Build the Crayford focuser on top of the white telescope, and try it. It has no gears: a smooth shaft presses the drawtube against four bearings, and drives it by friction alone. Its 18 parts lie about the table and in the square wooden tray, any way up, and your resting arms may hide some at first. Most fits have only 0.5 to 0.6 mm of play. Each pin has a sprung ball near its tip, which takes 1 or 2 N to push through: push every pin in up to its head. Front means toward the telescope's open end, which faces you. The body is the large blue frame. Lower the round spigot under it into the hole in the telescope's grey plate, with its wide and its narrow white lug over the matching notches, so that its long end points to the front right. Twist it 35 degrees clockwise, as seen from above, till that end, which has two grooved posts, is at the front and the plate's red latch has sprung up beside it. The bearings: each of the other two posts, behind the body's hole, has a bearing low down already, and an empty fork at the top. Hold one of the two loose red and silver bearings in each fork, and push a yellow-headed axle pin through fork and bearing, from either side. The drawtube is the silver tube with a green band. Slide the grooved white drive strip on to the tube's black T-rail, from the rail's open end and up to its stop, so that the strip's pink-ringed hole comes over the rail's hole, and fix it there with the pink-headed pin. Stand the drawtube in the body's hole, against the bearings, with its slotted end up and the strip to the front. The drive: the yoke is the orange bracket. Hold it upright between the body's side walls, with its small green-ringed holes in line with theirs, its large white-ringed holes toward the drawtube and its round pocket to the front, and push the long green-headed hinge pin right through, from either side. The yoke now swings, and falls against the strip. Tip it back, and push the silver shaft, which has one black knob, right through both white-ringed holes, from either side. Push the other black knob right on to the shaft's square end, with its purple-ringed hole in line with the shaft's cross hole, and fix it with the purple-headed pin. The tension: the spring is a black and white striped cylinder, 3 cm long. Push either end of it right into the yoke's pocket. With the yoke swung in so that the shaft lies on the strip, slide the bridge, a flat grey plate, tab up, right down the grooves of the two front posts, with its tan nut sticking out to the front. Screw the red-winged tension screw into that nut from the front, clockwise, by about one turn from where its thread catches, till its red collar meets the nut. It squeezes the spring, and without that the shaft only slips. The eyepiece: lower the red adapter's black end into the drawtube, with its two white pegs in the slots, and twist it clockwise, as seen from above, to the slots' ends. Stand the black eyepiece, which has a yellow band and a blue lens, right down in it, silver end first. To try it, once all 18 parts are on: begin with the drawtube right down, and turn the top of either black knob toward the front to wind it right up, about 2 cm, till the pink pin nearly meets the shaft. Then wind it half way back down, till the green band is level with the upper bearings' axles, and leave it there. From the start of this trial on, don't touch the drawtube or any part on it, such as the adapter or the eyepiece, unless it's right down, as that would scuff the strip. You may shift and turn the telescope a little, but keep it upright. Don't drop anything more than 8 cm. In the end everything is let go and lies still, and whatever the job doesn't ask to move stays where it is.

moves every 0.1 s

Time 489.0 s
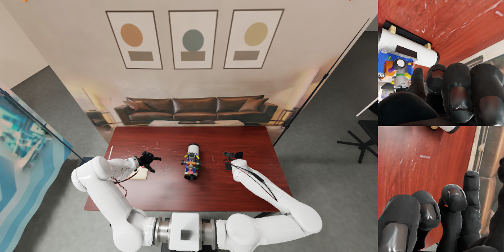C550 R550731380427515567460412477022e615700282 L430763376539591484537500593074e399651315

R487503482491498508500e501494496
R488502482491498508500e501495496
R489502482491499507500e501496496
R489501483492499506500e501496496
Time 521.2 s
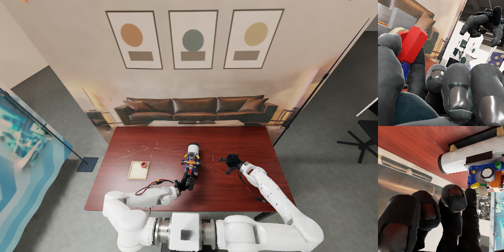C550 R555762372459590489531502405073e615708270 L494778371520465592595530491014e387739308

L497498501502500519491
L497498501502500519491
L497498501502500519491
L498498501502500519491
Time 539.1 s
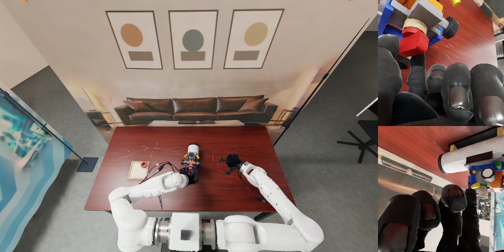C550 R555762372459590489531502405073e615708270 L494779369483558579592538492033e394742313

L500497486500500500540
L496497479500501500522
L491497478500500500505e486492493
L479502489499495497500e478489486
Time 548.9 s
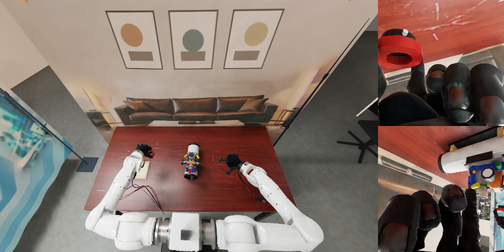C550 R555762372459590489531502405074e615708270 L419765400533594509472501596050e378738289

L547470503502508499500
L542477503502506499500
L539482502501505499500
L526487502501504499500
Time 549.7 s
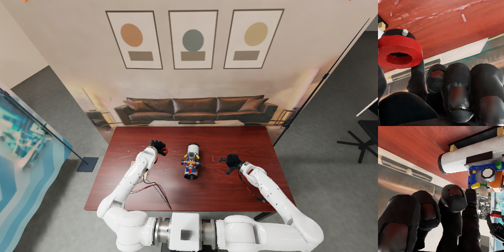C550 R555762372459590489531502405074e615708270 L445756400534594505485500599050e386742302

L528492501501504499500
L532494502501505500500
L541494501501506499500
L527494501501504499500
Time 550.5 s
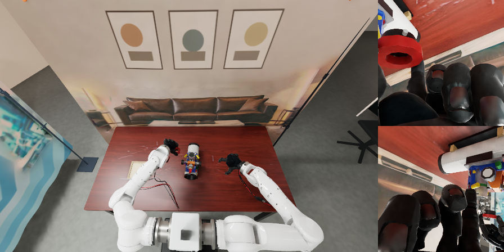C550 R555762372459590489531502405074e615708270 L468754400535594501497500600050e397744313

L527497500500504499500
L532497501500504500500
L541497500501506499500e527506515
L528496501501504499500e519505509
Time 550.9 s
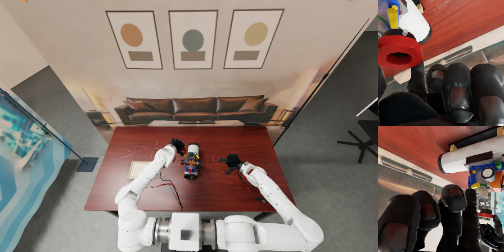C550 R555762372459590489531502405074e615708270 L479754400535594499502500600050e404746317

L525499500500503499500
L525501501500503500500
L527501499500504499500
L522500500501503499500
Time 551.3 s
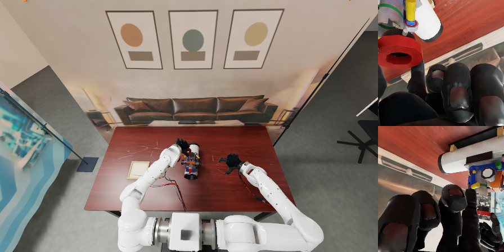C550 R555762372459590489531502405074e615708270 L488756399535594497506501600050e409746319

L515499501
L511502500
L508504500500501499500
L507505500
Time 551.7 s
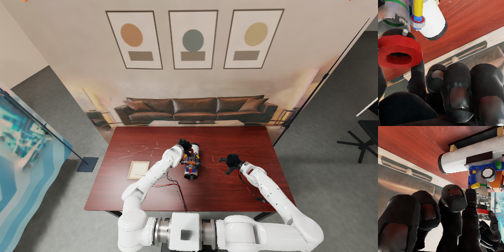C550 R555762372459590489531502405074e615708270 L491757399535594497507501600050e411747320

L507506500
L507505500501501500500
L506505499
L506505499
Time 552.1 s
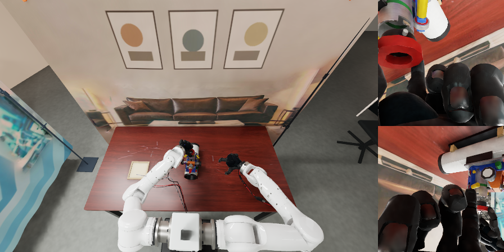C550 R555762372459590489531502405074e615708270 L493760399535594497508500600050e412748320

L504503499
L503500500
L502498500
L502498500
L502498500
L502498500
L501498500
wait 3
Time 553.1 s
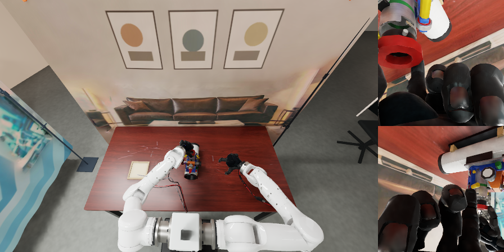C550 R555762372459590489531502405074e615708270 L494760399535594497508500600050e413748319

hold
L501503500502501501500
L502506500504501502500
L501507498502501502500
L499505498
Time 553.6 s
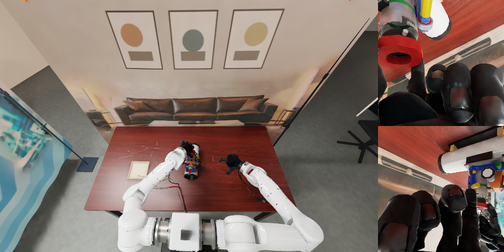C550 R555762372459590489531502405074e615708270 L495761399534594500509497600050e412749319

L498502500
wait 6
L500501499
L499501499500499500500
hold
hold
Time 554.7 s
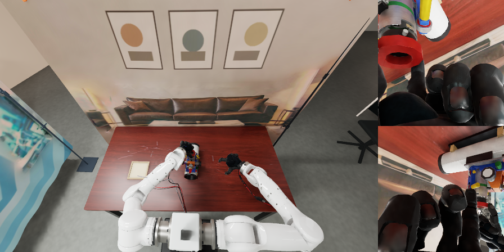C550 R555762372459590489531502405074e615708270 L494762399534594500509497600050e412749318

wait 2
L500502500
L500504500501500501500
L501505500
L500505500
L500503500
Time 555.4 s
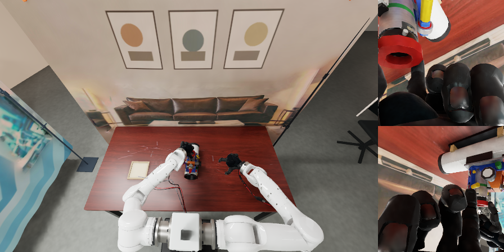C550 R555762372459590489531502405074e615708270 L494763399533594501509496600050e412749318

L500502500
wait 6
L500503500499499500500
L499505500
L499506499
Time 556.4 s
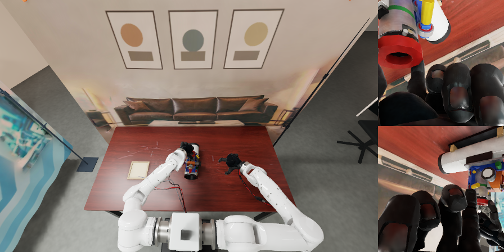C550 R555762372459590489531502405074e615708270 L494764399533594501508497600050e412750318

L499506500499499500500
L499507500
L499507500499499499500
L499504500
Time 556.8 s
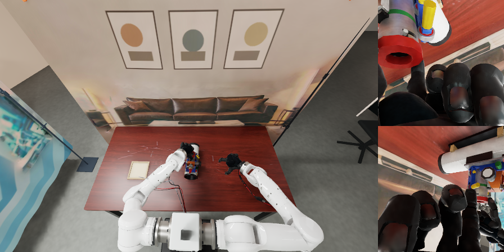C550 R555762372459590489531502405074e615708270 L494766399534594500507497600050e412750317

L499502500
L499501500
L499501500
L499501500
L499501500
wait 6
L499501500500504500500
L500501501500508500500
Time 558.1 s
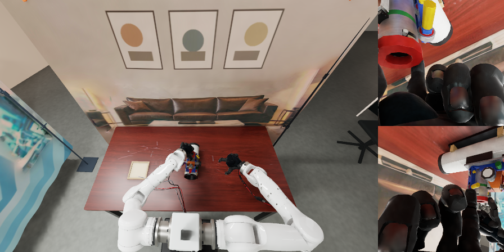C550 R555762372459590489531502405074e615708270 L494767399534594499510497599050e412750317

L499501501500512500500
L499500502500515500500
L499500502501517501500
L499500502501518501500
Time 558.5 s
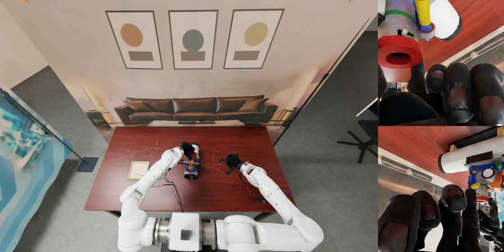C550 R555762372459590489531502405074e615708270 L494767400533594492532497595050e409748318

L499500502500518501500
L499500503500517500500
L500500502501515500500
L500500502501513501500
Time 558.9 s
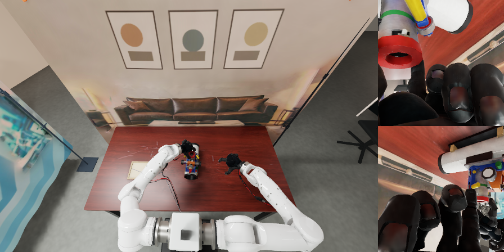C550 R555762372459590489531502405074e615708270 L495767400531594485552497585050e407744320

L500500502500512501500
L500500502500511501500
L501500501501506501500
hold
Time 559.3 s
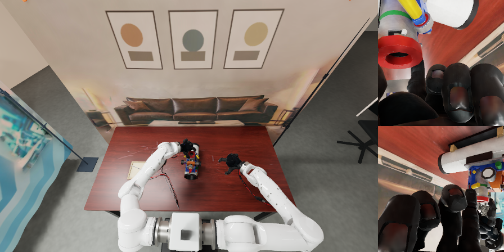C550 R555762372459590489531502405074e615708270 L495767401529594481562497579050e407742323

hold
hold
L500500500500500500521
L500500500500500500521
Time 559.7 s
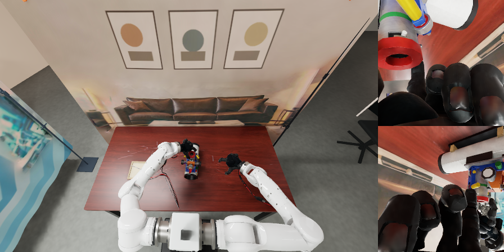C550 R555762372459590489531502405074e615708270 L494767401528594481562498579060e407742323

L501499500500501500511
L502496500
L502496500
L502497500
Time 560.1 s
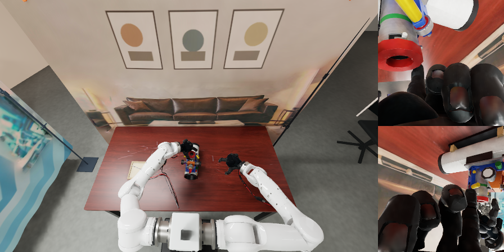C550 R555762372459590489531502405074e615708270 L494767401528594481562498578065e407742323

L501498500
L501498500
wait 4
L499494501500499500509
L498488501500499499509
L496480502501499499505
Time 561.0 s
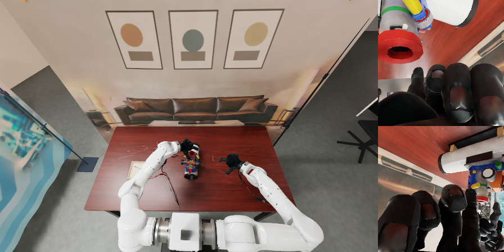C550 R555762372459590489531502405074e615708270 L495764400529594481562497578073e407741323

L492476503
L480481498500498500500
L468488492500497500500
L470497492500497501500
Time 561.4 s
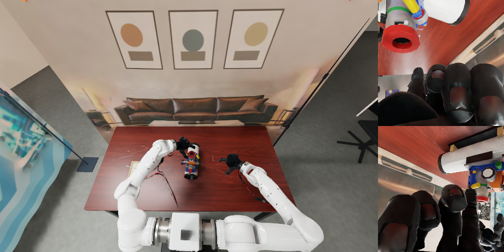C550 R555762372459590489531502405074e615708270 L487756399530594482560496580073e401739321

L469502490499496501500
L467504487498496500500
L461505486498495500500
L461506486499495500500
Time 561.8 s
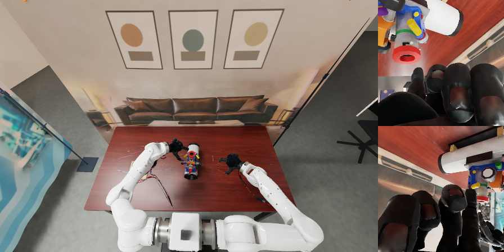C550 R555762372459590489531502405074e615708270 L476756394532593482556497582073e392739314

L461506485499495500500
L462507485498495500500
L461508485498495500500
L461508485499495500500
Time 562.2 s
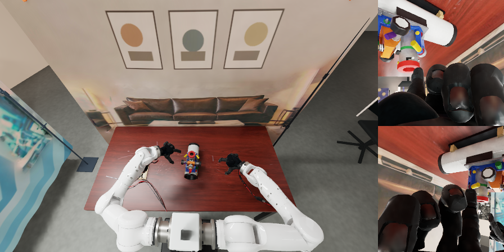C550 R555762372459590489531502405074e615708270 L462757389535592483552497586073e382736303

L462509484498495501500
L462509484498494501500e480488468
L462509484498494500500e480486467
L463509483498495500500
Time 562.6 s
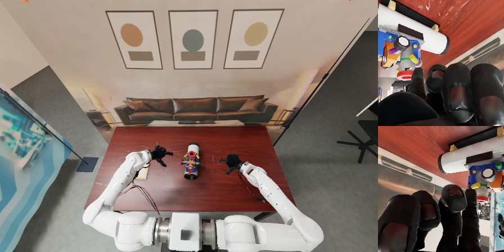C550 R555762372459590489531502405074e615708270 L449759384538591484546497589073e374731292

L464510484498496501500
L468509486498496501500
L474509488498496501500
L479508490498497501500
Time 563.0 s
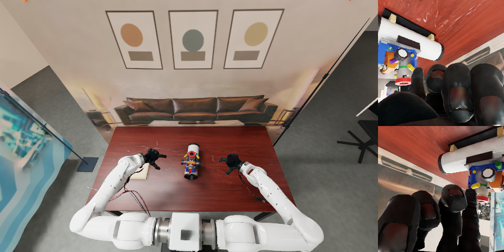C550 R555762372459590489531502405074e615708270 L438761380539591485541497591073e368723283

L486506493
L488505494
L490504495499499501500
L489504495
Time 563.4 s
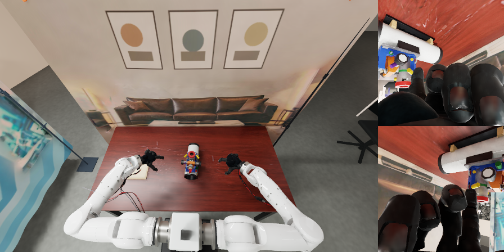C550 R555762372459590489531502405074e615708270 L434761378539591484540498592073e366718280

L491504495499498501500
L491504496
L492504495
L491504496499499500500
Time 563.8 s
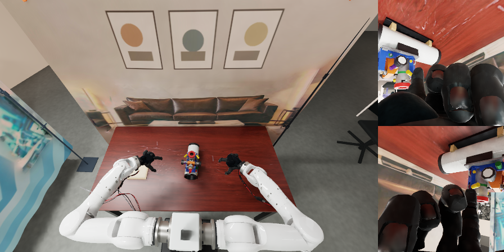C550 R555762372459590489531502405074e615708270 L431762377540591485539498592073e365714279

L493504497
L496504498
L498502499
hold
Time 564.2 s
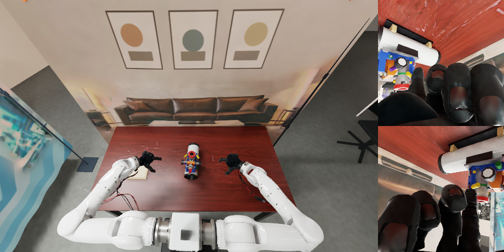C550 R555762372459590489531502405074e615708270 L430762376540591485538499592073e364712278

hold
hold
hold
Re498515495
Re495529491
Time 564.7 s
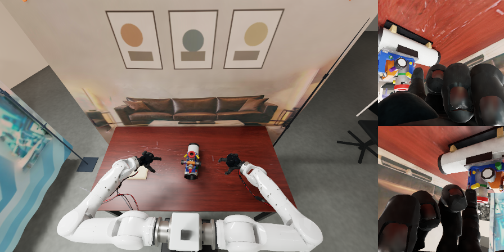C550 R554762372459591488531502405074e615710270 L430763376539591484538499592073e364711278

Re492535489
hold
R502502499
R503502498
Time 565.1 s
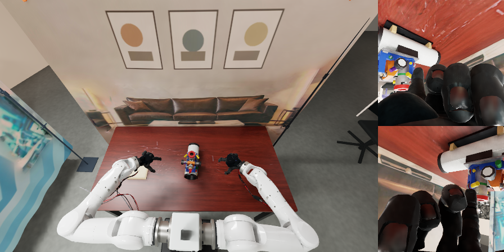C550 R554762372458590489531502405074e614716268 L430763376539591484538499592073e364711278

R502502499
hold
hold
hold
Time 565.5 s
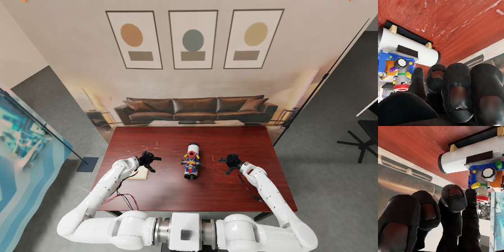C550 R554762372459590489531502405074e613718267 L430763376539591484538499592073e364711278

hold
hold
hold
hold
R510505500500502499473
